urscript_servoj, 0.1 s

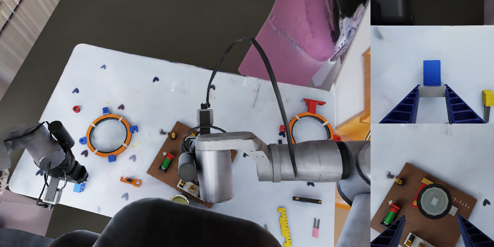R joints -93 -43 86 -122 -53 76 5, 365 -17 207, 48 13 -87, 25 -97 0, 72. L joints -18 84 -50 -110 74 62 -124, 174 387 49, -24 0 -97, -2 100 0, 36. Camera 140 -12 915, 36 8 -93, 23 -97 0
servoj([-1.6156, -0.7422, 1.4964, -2.1349, -0.9251, 1.3264, 0.0847]) # right
rq_move(77) # right
servoj([-0.3080, 1.4663, -0.8734, -1.9221, 1.2996, 1.0811, -2.1676]) # left
rq_move(167) # left

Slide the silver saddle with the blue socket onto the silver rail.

servoj([-1.6188, -0.7437, 1.4943, -2.1368, -0.9246, 1.3299, 0.0869]) # right
servoj([-0.3094, 1.4649, -0.8734, -1.9210, 1.2996, 1.0840, -2.1661]) # left
rq_move(255) # left
